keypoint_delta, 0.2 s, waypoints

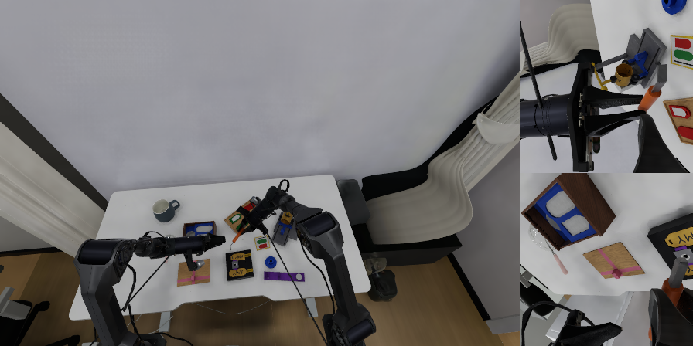R -89 889 407, -61 77 -21, 74 45 -50, 12. L -167 865 351, 86 43 27, -47 88 10, 32. Camera 1058, -2 79 62, 100 2 0

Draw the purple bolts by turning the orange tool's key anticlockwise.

R500500500509505494491495506 L541517516500500500500500500
